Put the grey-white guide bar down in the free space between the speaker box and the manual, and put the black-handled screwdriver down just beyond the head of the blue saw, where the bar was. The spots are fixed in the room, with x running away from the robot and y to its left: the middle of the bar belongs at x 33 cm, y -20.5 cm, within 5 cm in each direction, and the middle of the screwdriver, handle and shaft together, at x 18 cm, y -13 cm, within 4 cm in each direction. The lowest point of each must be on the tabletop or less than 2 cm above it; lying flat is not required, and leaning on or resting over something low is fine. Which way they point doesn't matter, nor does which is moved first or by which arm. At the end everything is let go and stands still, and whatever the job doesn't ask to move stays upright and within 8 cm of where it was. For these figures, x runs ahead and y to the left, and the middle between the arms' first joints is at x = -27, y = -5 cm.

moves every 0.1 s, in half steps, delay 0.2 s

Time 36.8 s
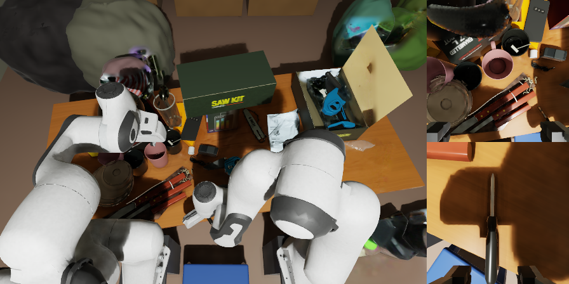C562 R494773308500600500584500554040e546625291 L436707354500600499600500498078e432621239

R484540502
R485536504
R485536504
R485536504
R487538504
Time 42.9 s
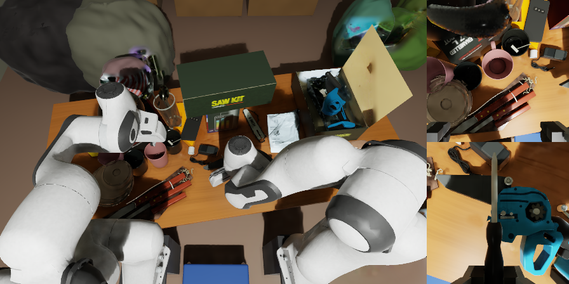C562 R520750342499600504590499545014e573615282 L436707354500600499600500498078e432621239

R520502579496510501500
R525508592496512501500
R519512577496510501500
R518524583494512501500
R515532587494514501500
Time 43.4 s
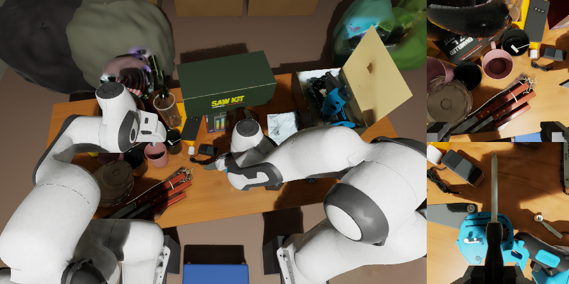C562 R527747354500600503593499537014e574615285 L436707354500600499600500498078e432621239

R518538597494516501500
R512534578496512501500
R510548580496514500500
R508558580496518500500
R506562579496520501500
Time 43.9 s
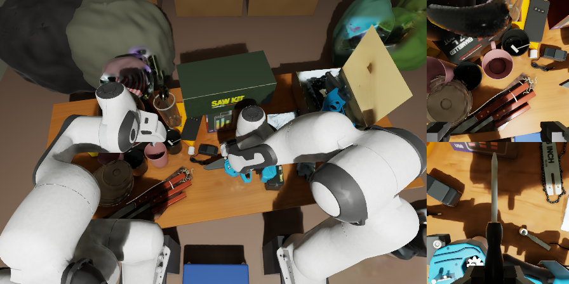C562 R531750367500600502596499527014e571618293 L436707354500600499600500498078e432621239

R501582575496524501500
R496598566498528502500
R491608559500528502500
R484610544502526502500
R480602532502522500500
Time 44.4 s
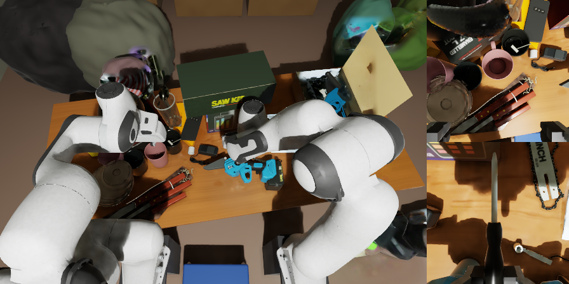C562 R534759376501600499599500514014e566623305 L436707354500600499600500498078e432621239

R479590524504518502500
R475574519504514502500
R476560515504510502500
R478550513504508502500
R478544513504508502500
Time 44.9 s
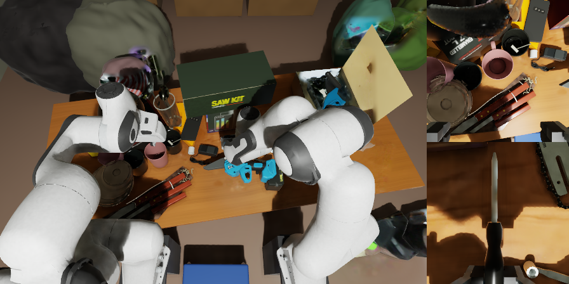C562 R533773378501600498600499504014e559631315 L436707354500600499600500498078e432621239

R480542512504508502500
R480540512504506502500
R481540510506506503500
R481540510506506503500
R483536510504504502500
